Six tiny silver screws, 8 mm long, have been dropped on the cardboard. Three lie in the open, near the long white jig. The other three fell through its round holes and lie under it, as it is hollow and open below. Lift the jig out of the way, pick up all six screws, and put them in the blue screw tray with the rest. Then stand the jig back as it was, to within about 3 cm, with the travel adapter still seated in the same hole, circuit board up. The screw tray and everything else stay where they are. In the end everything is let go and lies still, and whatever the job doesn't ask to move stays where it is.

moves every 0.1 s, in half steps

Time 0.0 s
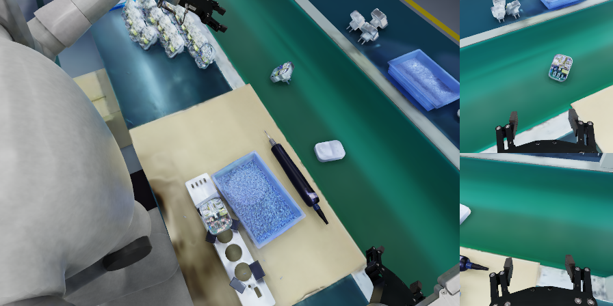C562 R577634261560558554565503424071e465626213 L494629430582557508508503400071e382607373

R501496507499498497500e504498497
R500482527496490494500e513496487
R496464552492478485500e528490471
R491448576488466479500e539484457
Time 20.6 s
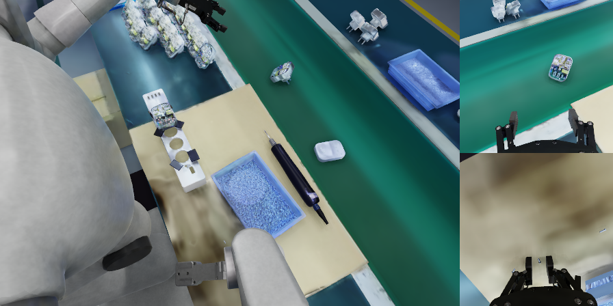C562 R509675259500600500489500599019e524563195 L494629430582557508508503400071e382607373

Re496510496
R496502498
hold
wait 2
R498504499500500500494
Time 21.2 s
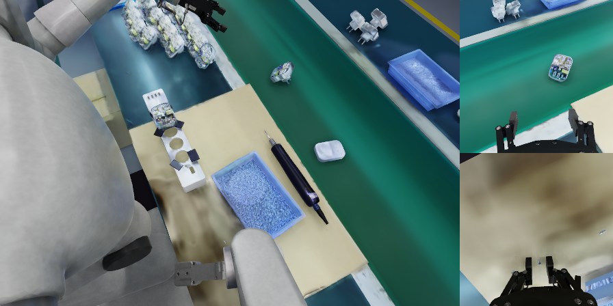C562 R508675259500600500489500599018e523564194 L494629430582557508508503400071e382607373

R498506499500500500494
R500506500500500500493
R500504500
R499504502
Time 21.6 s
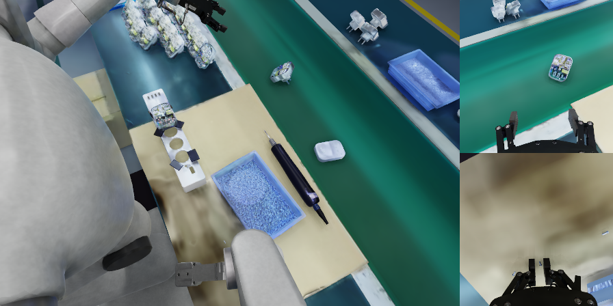C562 R509676259500600500489500599011e523564194 L494629430582557508508503400071e382607373

R499504502
R499502502500500500490
R498502499500500500491
hold
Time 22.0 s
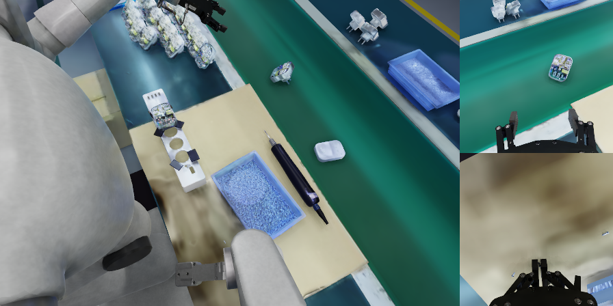C562 R509676259500600500489500599003e523564194 L494629430582557508508503400071e382607373

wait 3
R499488502
R500476500
R504438502
R505404503
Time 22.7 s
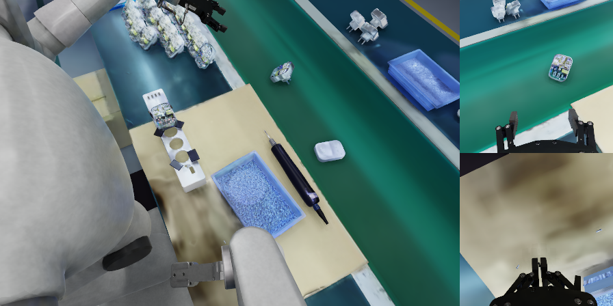C562 R507668258499600499488501599003e522562192 L494629430582557508508503400071e382607373

R510434507
R512476508
R505496503
R504496502
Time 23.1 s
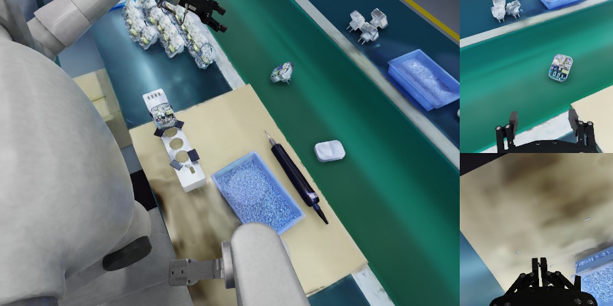C562 R508663259500600500489500599003e520559189 L494629430582557508508503400071e382607373

R502496501
hold
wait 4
R511494528499514502498
R522488555499528502498
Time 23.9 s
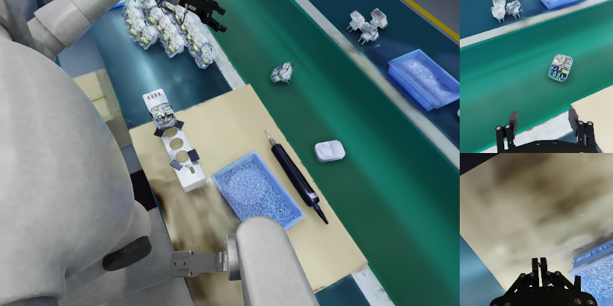C562 R510662262499600500497500600003e522559192 L494629430582557508508503400071e382607373

R521490548501520498498
R516500548501518498498
R520508559498526499498e532504565
R520508559500522500498e531502567
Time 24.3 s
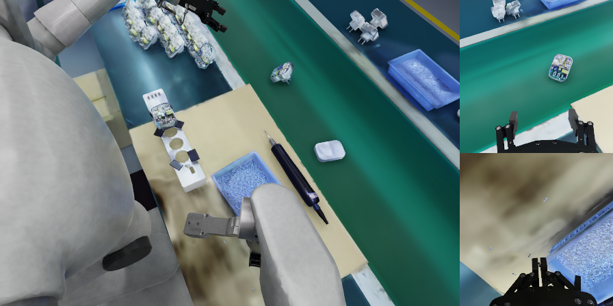C562 R514661273499600500515501599003e527560202 L494629430582557508508503400071e382607373

R521506562501520498498
R527508567501526498498
R519508561500522500498
R509528536500510500498
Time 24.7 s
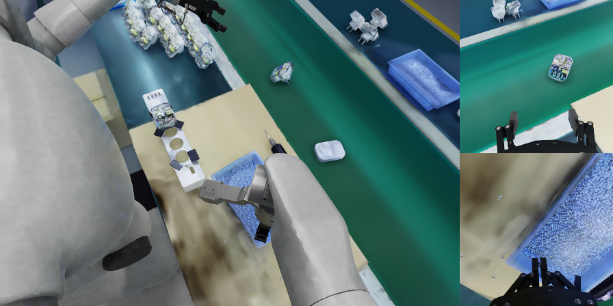C562 R519663285500600500530500595003e531562213 L494629430582557508508503400071e382607373

R502544519
R497542505e505510527
R495520502497500501517e504498518
R500502500498498499517
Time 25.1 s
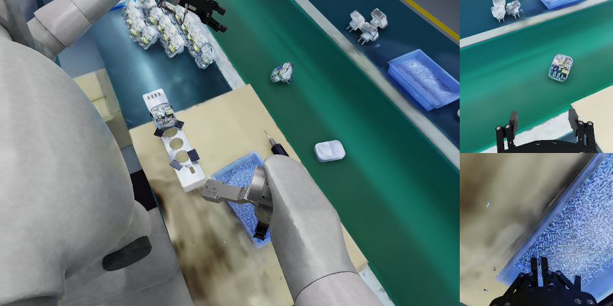C562 R518669286500600500531500595011e532564217 L494629430582557508508503400071e382607373

R501468503500500500513
R502440501
R505456503
R505486503
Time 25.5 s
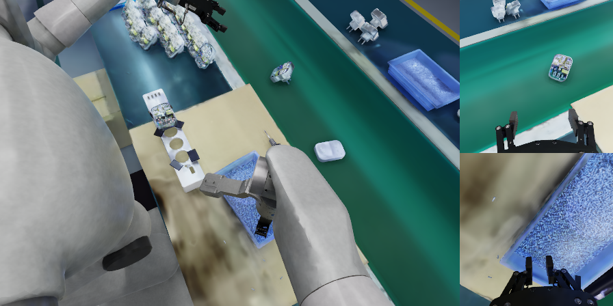C562 R519661287499600500531500595019e532560214 L494629430582557508508503400071e382607373

hold
hold
R496500471
R492500440500502500500
R492502431
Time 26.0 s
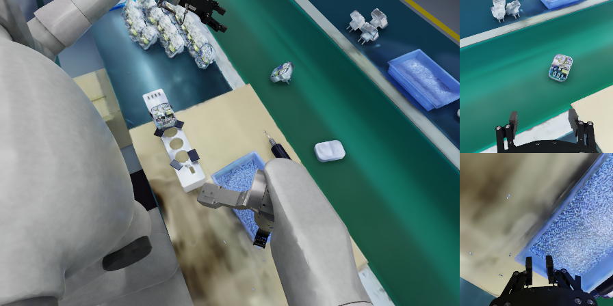C562 R517661279499600500531500595019e530559208 L494629430582557508508503400071e382607373

R491504433500506500500
R490508430500506500500
R491508433
R490516435500504500500
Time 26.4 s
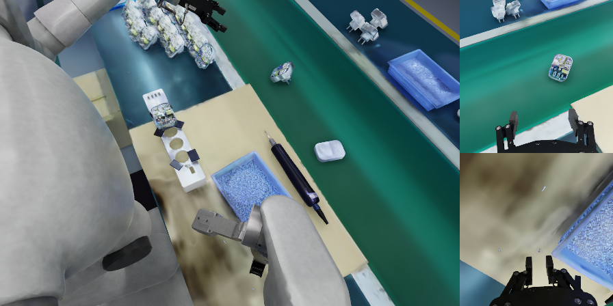C562 R516662266500600500533500594019e525558196 L494629430582557508508503400071e382607373

R492524436500506500500
R489528437499506502500
R490518462
R491520473
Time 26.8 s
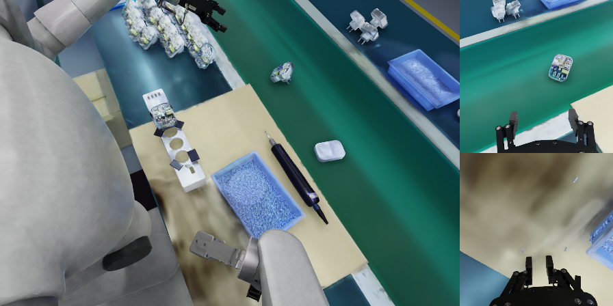C562 R514666257500600500536500593019e519559188 L494629430582557508508503400071e382607373

R494526477500502500500
R493530474
R496524478
R494520481
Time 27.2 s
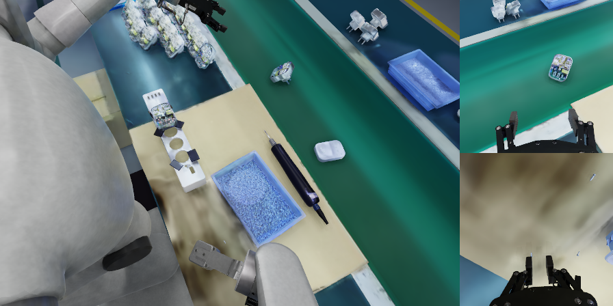C562 R514671253500600500537500593019e518560186 L494629430582557508508503400071e382607373

R495516484499502502500
R496514487
R498510490
R496512494e494514495
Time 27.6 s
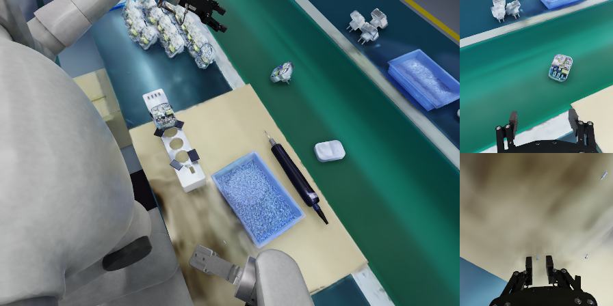C562 R514673251500600500538500593019e517560185 L494629430582557508508503400071e382607373

R497514496e496516498
R494518495
R497512496
R498504499
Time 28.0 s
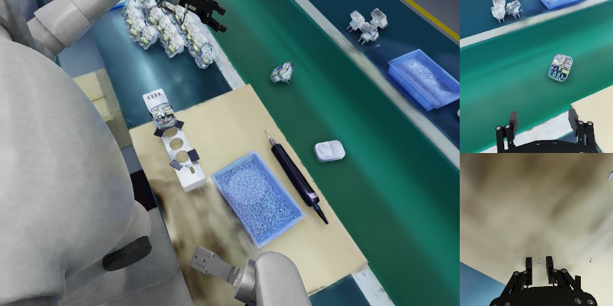C562 R513675250499600500538500592019e517562185 L494629430582557508508503400071e382607373

hold
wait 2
R499504502500500500495
R496506503500500500495
R499506502498500499492
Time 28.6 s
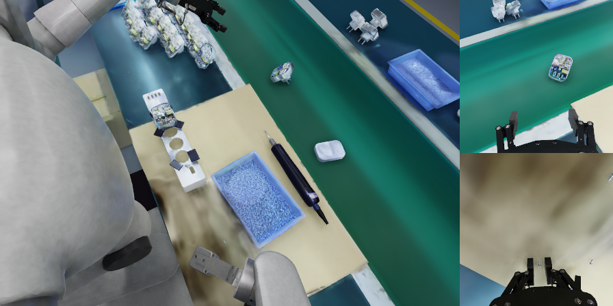C562 R513676251499600500538500593014e517562185 L494629430582557508508503400071e382607373

R500506500500500500494
R500506500500500500495
R498504499
R498502499500500500494
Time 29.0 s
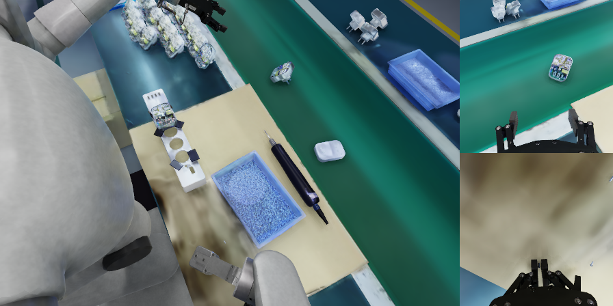C562 R513676251500600500538500593004e518563186 L494629430582557508508503400071e382607373

R500502500
hold
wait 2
R498488499
R501476498
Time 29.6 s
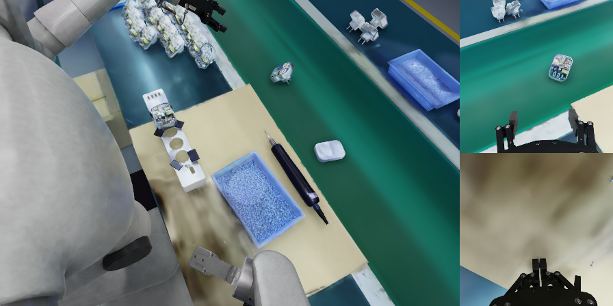C562 R512675251499600500538501593002e517562185 L494629430582557508508503400071e382607373

R504458500
R505444503
R506462505
R506486505
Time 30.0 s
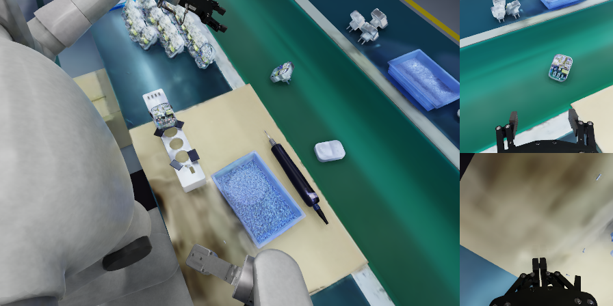C562 R512668251499600500538501593002e515560183 L494629430582557508508503400071e382607373

R504496502
R504496502
R504496502
R502498501
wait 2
R508492529500514500499
R514486556500526500499
R515486559499520497499
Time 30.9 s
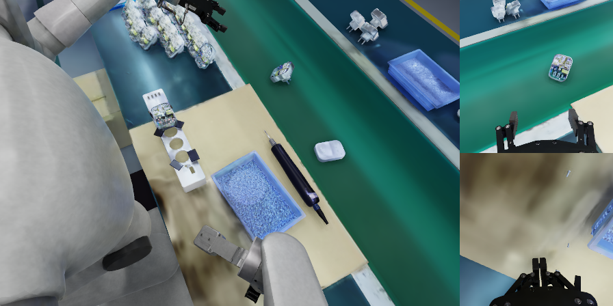C562 R515666257500600500549500587002e519560187 L494629430582557508508503400071e382607373

R513488560501518498499
R512488566500524500499
R511490559500520500499
R510494561500520500499
